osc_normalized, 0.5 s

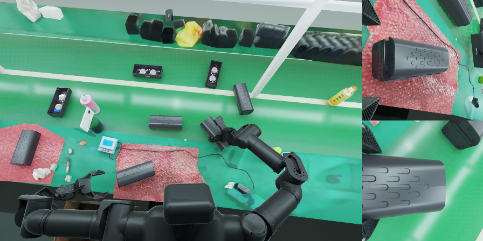R 515 -186 74, 36 29 -89, 62 -78 0, 93. L 175 435 108, 30 -76 -58, -93 -37 0, 108. Camera 79 12 1280, 39 2 -92, 5 -100 0

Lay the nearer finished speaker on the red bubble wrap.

[-0.004, 0.000, -0.006, 0.000, 0.000, 0.000, -0.35, 0.000, 0.000, 0.000, 0.000, 0.000, 0.000, -0.99]
